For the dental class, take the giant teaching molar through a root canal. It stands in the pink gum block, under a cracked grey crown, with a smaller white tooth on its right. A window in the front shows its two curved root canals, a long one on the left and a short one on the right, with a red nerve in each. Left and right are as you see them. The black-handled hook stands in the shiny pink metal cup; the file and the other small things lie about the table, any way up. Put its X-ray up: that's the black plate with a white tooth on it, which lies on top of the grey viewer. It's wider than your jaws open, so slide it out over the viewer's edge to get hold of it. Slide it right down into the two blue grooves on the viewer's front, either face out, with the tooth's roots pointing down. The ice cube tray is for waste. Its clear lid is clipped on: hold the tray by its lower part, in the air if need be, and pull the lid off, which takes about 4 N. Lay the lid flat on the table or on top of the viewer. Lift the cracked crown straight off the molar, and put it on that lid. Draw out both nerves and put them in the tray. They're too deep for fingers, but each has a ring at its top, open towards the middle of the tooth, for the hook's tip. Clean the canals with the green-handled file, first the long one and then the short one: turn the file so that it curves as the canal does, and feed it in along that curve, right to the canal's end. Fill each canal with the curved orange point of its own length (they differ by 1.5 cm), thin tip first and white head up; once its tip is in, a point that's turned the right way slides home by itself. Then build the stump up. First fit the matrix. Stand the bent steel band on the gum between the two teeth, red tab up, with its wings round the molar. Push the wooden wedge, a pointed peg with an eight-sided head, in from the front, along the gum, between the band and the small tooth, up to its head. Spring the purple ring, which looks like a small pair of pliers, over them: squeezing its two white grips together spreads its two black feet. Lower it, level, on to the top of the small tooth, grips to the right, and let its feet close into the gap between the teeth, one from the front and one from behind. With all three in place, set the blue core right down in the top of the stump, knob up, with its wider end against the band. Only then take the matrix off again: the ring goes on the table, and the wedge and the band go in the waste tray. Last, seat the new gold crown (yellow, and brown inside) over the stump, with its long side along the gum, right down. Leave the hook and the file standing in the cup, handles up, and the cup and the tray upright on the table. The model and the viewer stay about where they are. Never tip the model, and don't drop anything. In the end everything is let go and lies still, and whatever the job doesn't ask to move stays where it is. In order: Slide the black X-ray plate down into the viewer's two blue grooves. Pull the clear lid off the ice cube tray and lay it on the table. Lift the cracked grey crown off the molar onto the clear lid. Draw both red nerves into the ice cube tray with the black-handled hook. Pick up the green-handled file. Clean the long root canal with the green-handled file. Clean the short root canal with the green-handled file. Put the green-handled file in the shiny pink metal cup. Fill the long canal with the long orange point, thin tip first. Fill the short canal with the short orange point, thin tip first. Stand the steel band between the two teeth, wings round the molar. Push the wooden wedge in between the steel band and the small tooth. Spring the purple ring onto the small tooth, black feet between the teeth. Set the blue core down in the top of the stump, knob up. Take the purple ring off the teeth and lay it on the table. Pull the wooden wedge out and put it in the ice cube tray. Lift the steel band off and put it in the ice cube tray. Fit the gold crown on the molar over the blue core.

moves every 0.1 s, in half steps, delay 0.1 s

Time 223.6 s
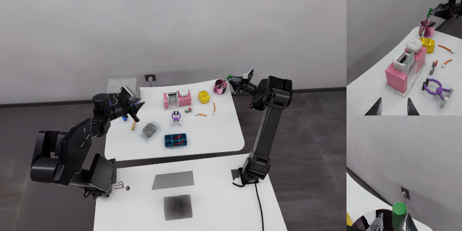C562 R574711417421504561561516578025 L462683365569536562566502425022

R493502453457536484505
R478522437445544484500
R457534423439550484500
R450536419438554482500
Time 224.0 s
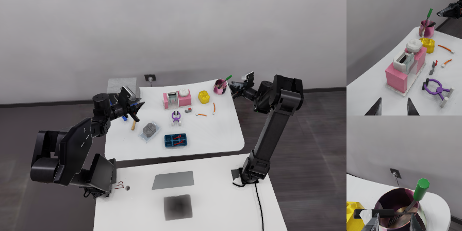C562 R572711407437529572578528556029 L462683365569536562566502425022

R448534416438554480500
R454534415440556480500
R460532416440558480500
R464528416440560480500
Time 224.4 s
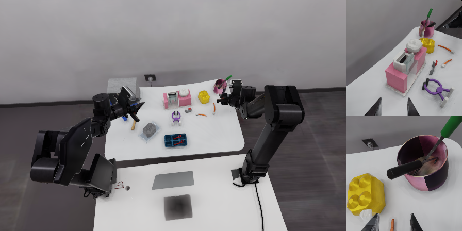C562 R559716388472567569595528512029 L462683365569536562566502425022

R472526417442556480500
R478530415442554480500
R484526424449546483500
R487522432457538486500
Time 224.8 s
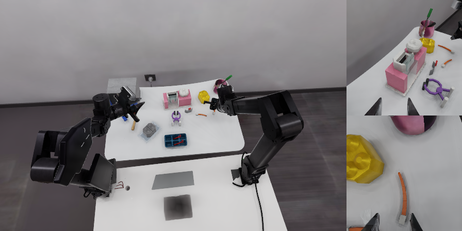C562 R552718374500588547596513476029 L462683365569536562566502425022

R493516453471526491500
R495508469482514496500
R499504486492508497500
R503502492496504498500
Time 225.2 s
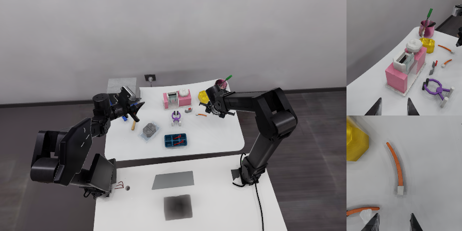C562 R550720369507593536593507464029 L462683365569536562566502425022

R505502494
R505502494
R505502494
R505502494
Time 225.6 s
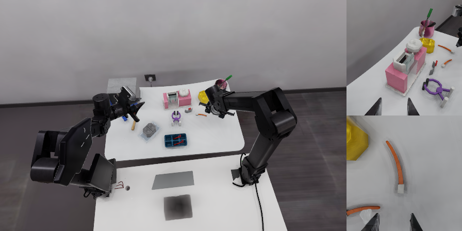C562 R550720368507593535593507463029 L462683365569536562566502425022

R504500496
hold
hold
hold
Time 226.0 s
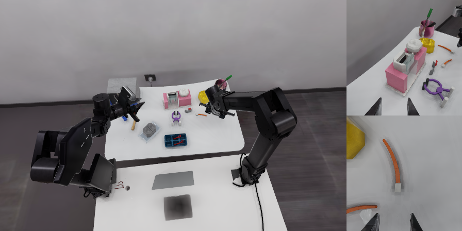C562 R550720368508593535593505463029 L462683365569536562566502425022

hold
R501514508
R502526516502498500500
R502542524
R501550526
